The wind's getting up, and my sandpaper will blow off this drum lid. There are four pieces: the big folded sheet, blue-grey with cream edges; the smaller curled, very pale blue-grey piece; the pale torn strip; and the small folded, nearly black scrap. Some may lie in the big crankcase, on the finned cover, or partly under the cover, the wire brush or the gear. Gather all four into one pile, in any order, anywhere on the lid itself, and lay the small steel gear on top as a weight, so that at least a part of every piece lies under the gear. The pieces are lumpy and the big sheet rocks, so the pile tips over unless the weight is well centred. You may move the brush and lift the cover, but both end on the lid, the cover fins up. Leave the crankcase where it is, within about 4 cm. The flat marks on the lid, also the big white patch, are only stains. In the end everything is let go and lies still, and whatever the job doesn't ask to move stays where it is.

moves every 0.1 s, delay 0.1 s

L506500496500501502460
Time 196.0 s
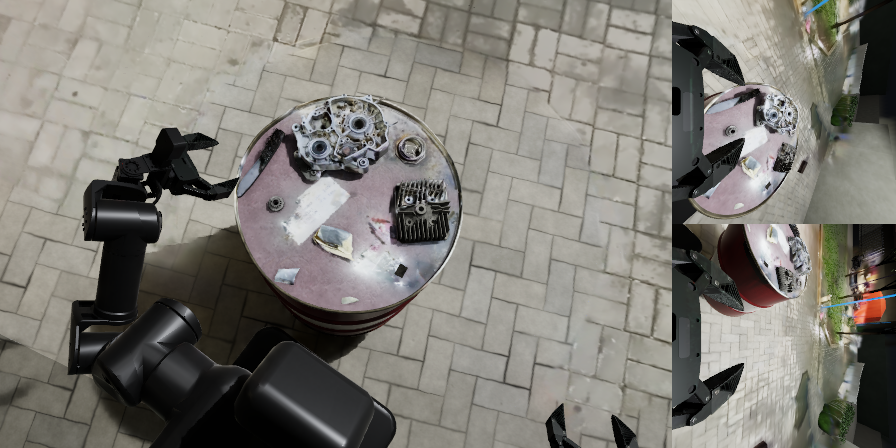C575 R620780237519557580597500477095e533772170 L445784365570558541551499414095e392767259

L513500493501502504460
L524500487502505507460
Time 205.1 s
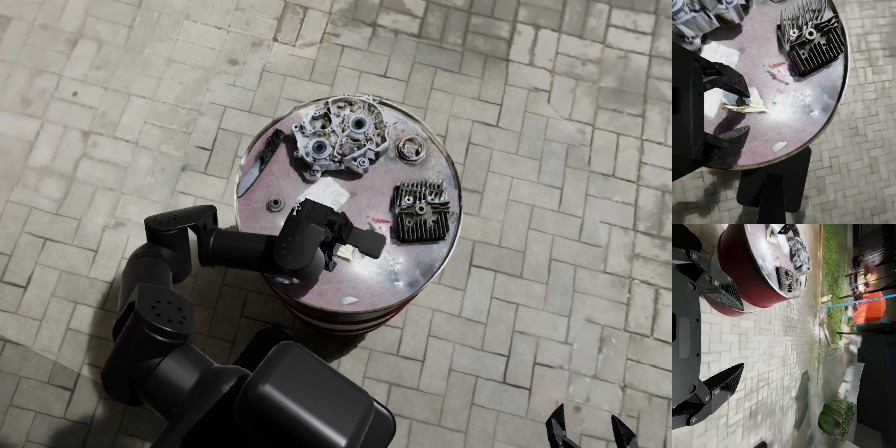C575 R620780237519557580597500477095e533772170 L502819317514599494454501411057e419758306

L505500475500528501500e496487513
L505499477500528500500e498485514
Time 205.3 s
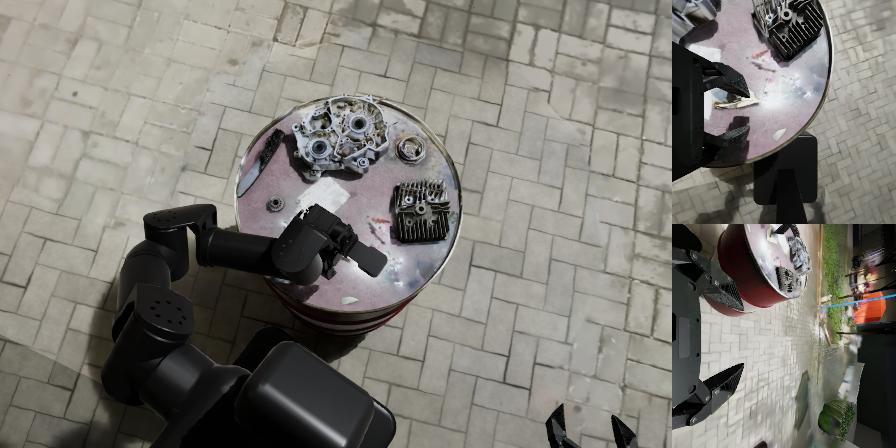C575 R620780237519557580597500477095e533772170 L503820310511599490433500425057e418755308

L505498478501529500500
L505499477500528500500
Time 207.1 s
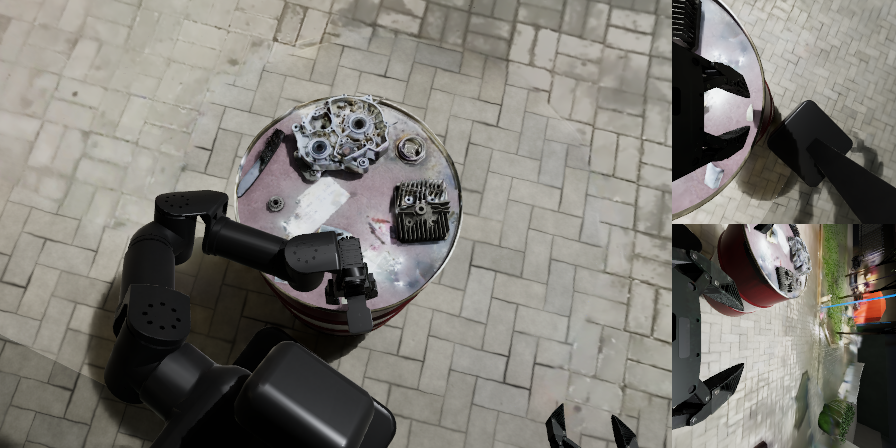C575 R620780237519557580597500477095e533772170 L508824290503599484401501486057e422751313

L498518499
L498515498
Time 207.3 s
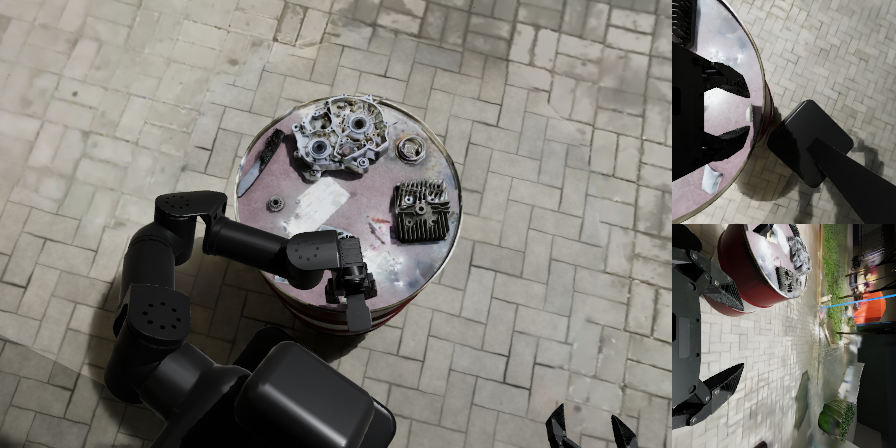C575 R620780237519557580597500477095e533772170 L508828291503599483401501487057e422751313

L499511498
L499506499500501500494
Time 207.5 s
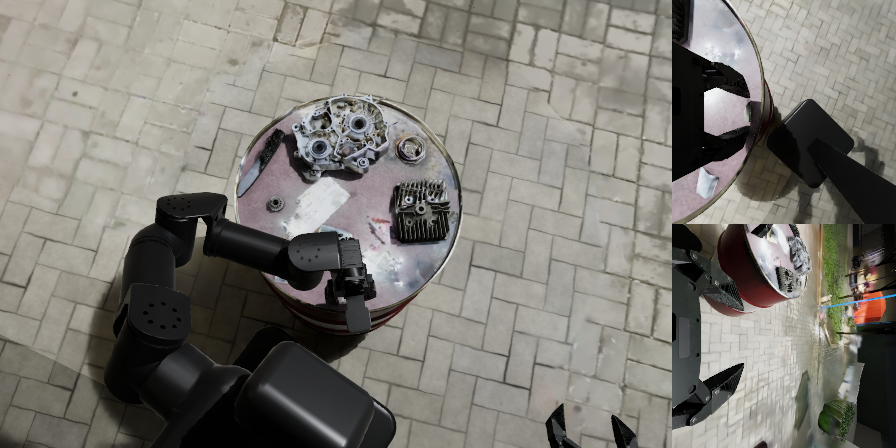C575 R620780237519557580597500477095e533772170 L508830291503598483401501487057e422752312

L499503498500501500494
L499501498500500500488
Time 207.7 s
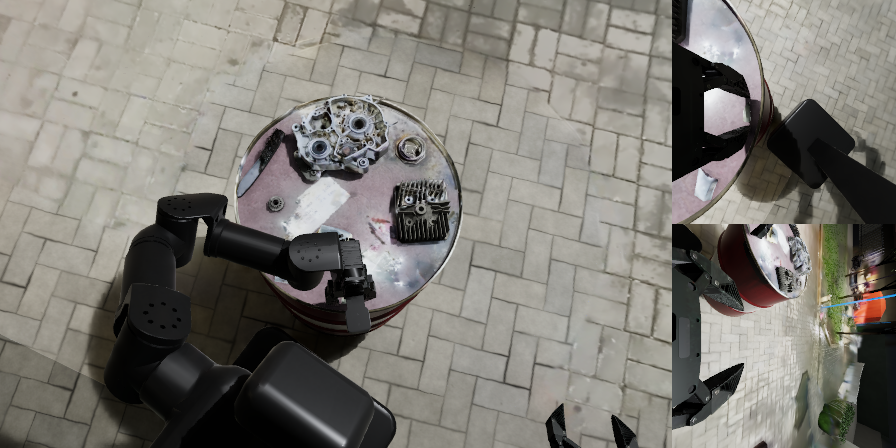C575 R620780237519557580597500477095e533772170 L508831291503598483401501487055e422752312

L500500499500500500488
L500500499500500500488
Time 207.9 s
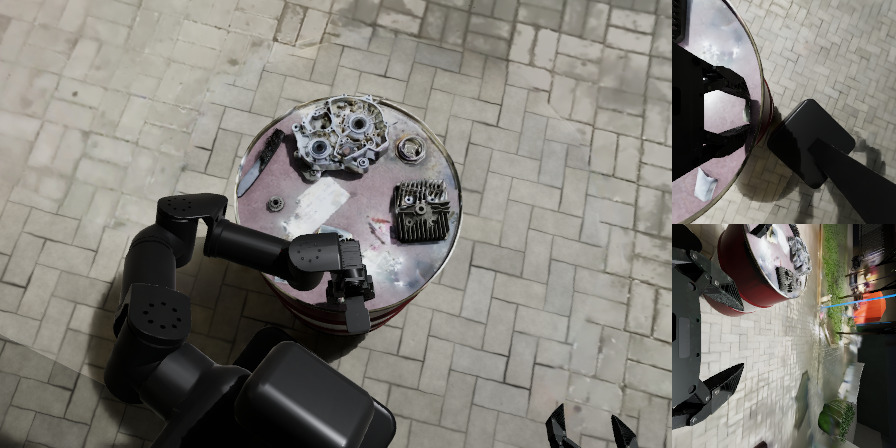C575 R620780237519557580597500477095e533772170 L508831291503599483401501488049e422752312

L500501499500500500488
L500501499500500500488
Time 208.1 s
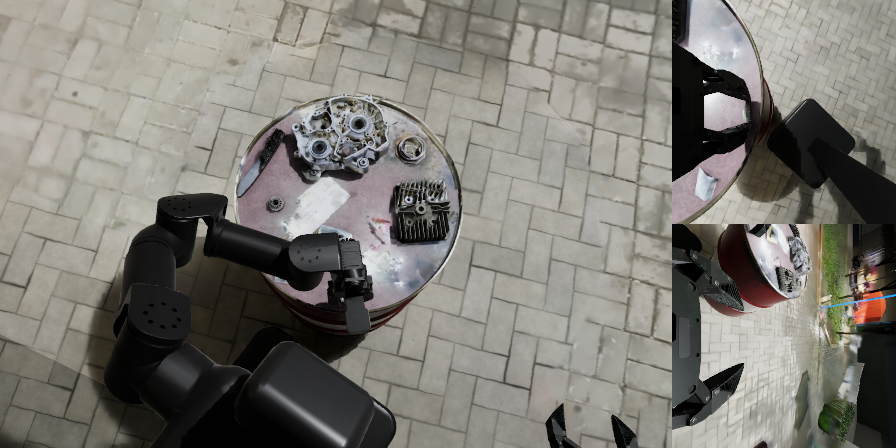C575 R620780237519557580597500477095e533772170 L508831291503599483401501488044e422752312

L499501499500500500488
L499502499500500500494
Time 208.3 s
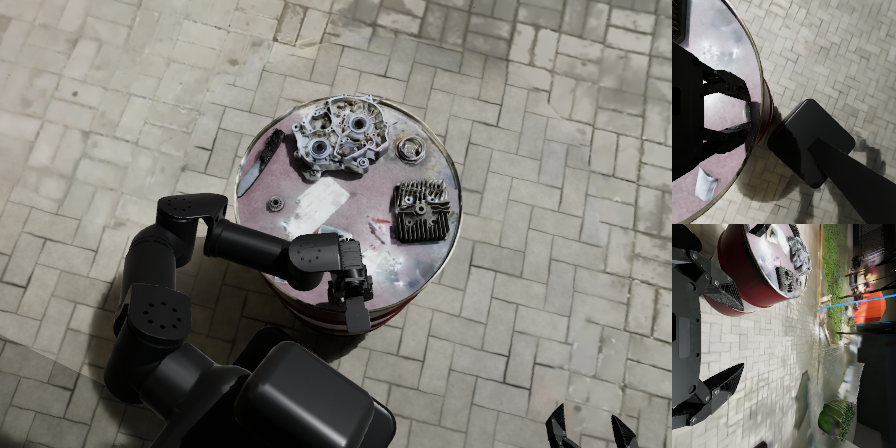C575 R620780237519557580597500477095e533772170 L508831291503599483401501488043e422752312

L499502499500500500494
L499501499499500500494
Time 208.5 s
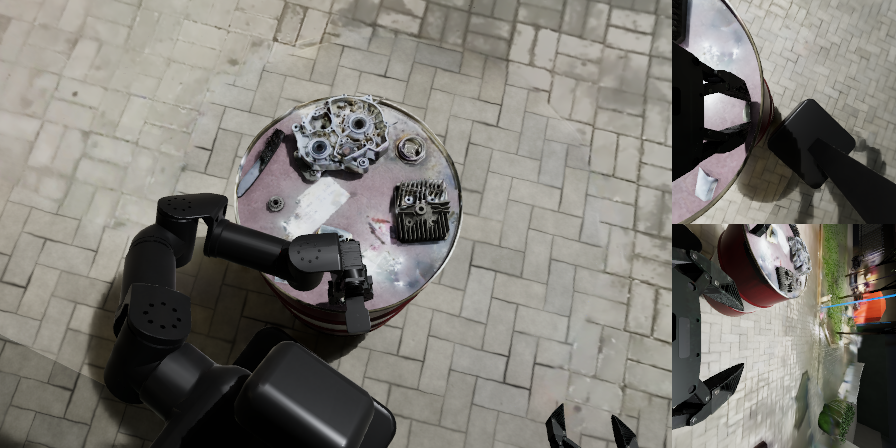C575 R620780237519557580597500477095e533772170 L508831291503599483401501488043e422752312

L499501499499500500504
hold
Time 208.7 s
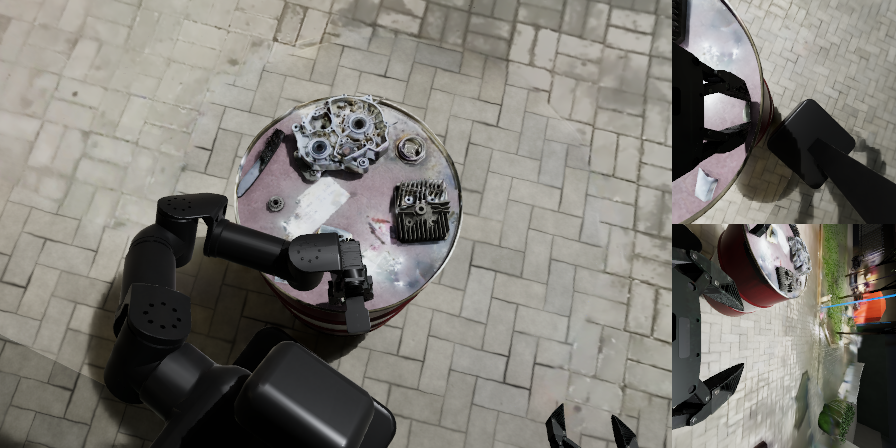C575 R620780237519557580597500477095e533772170 L508831291503598483401501488043e422752312

hold
hold
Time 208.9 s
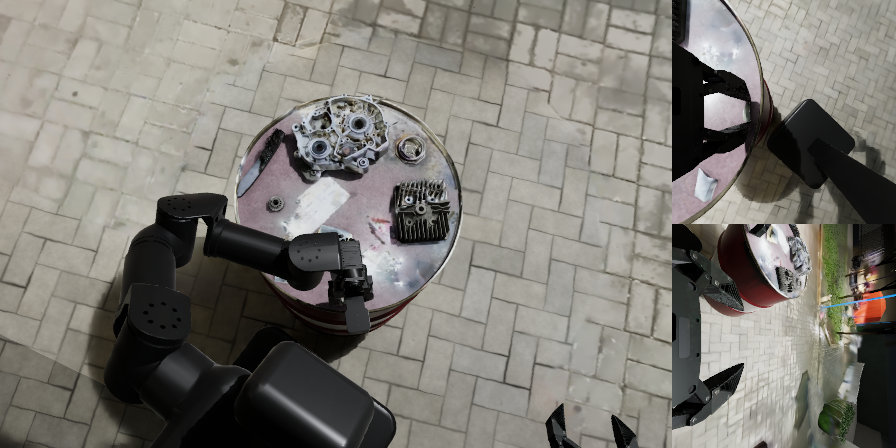C575 R620780237519557580597500477095e533772170 L508831291503598483401501488043e422752312

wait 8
L499493500
L499485500500499501500
L498476506501492501500
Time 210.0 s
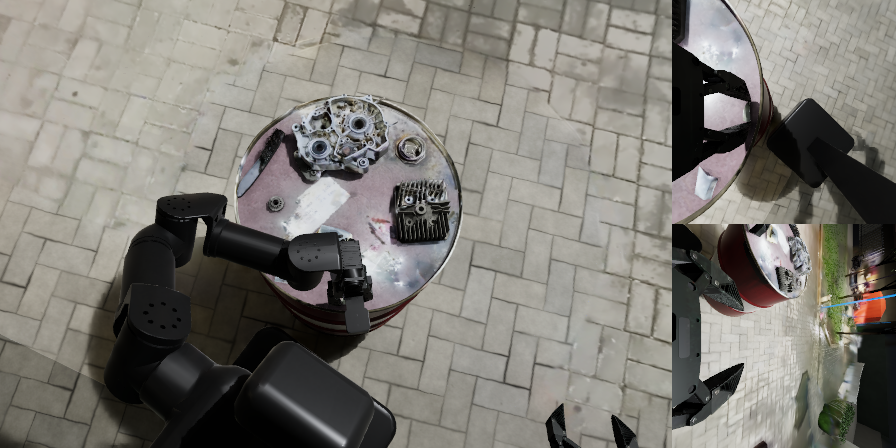C575 R620780237519557580597500477095e533772170 L508830290502598483401500488043e422752312

L499473514502486500500
L495477522502480500500
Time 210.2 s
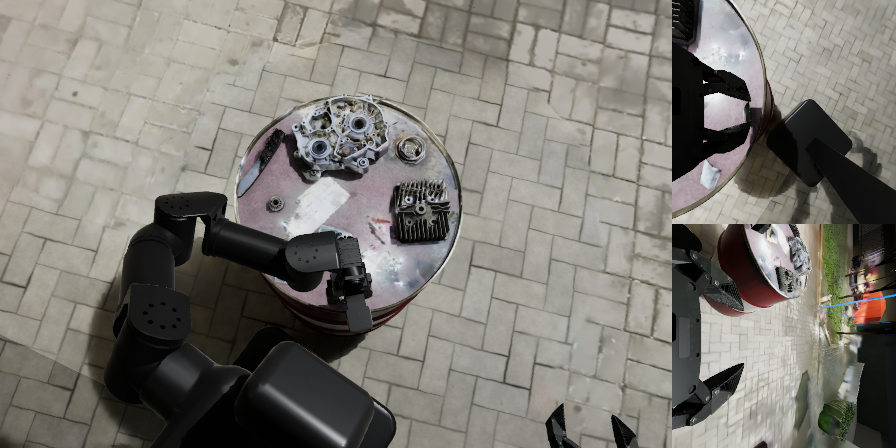C575 R620780237519557580597500477095e533772170 L507825292503599484402499480043e421751313

L493481526501476500500
L491486527501473500500
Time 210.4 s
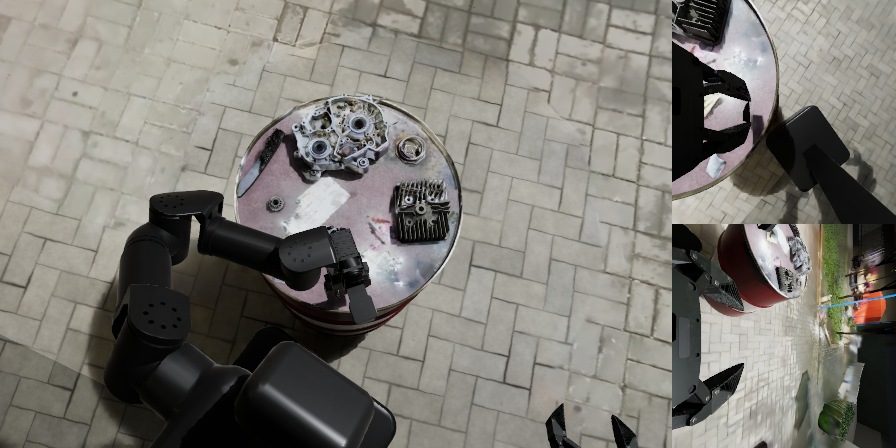C575 R620780237519557580597500477095e533772170 L506821297505599486406500465043e420750313

L491489527501473499500
L491493525501473499500
